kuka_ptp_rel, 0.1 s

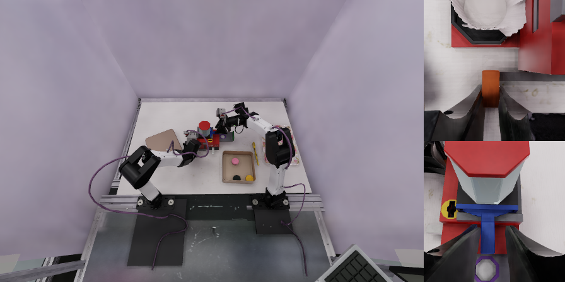R joints 21 116 85 -21 -57 -47, 399 -21 134, 3 90 -42, 100 -2 2, 27. L joints -41 95 38 8 -29 -28, 311 130 20, 75 0 -66, -1 -100 -1, 16. Camera -164 14 945, 51 -1 -86, 0 -100 1

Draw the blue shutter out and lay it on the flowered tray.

R: PTP_REL {A1 0.02, A2 0.11, A3 0.05, A4 -0.18, A5 0.05, A6 -0.02}
R: GRIP(26.6)
L: GRIP(0.0)
